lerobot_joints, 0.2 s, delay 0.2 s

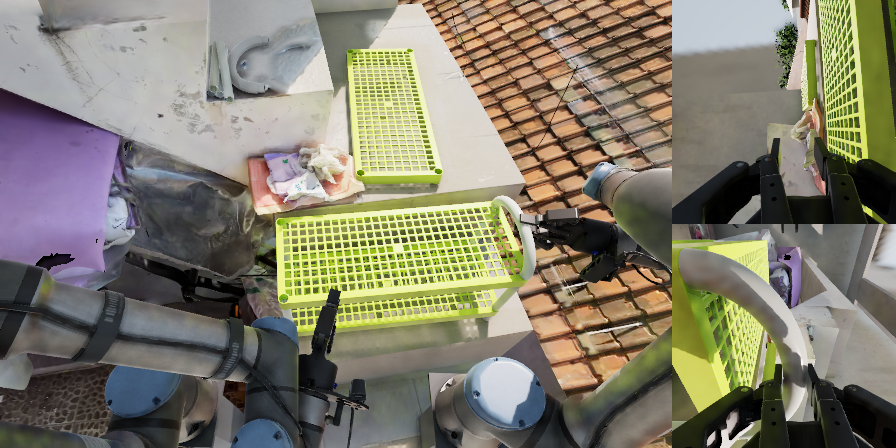R joints -125 -111 -108 -145 156 -276, 344 -418 322, 21 98 3, -3 -2 100, 24. L joints -175 -84 -140 -125 198 -77, 149 -15 336, 97 -22 6, 7 3 -100, 34. Camera -153 -29 1019, 57 2 -82, 3 -100 0
{"right_j1.pos": -125.5, "right_j2.pos": -111.0, "right_j3.pos": -108.2, "right_j4.pos": -145.2, "right_j5.pos": 156.2, "right_j6.pos": -276.4, "right_grip.pos": 27, "left_j1.pos": -175.1, "left_j2.pos": -83.7, "left_j3.pos": -139.7, "left_j4.pos": -125.3, "left_j5.pos": 197.8, "left_j6.pos": -77.3, "left_grip.pos": 39}

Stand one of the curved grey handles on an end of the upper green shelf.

{"right_j1.pos": -125.5, "right_j2.pos": -111.0, "right_j3.pos": -108.2, "right_j4.pos": -145.5, "right_j5.pos": 156.2, "right_j6.pos": -276.4, "right_grip.pos": 47, "left_j1.pos": -175.1, "left_j2.pos": -83.7, "left_j3.pos": -139.7, "left_j4.pos": -125.3, "left_j5.pos": 197.8, "left_j6.pos": -77.3, "left_grip.pos": 40}
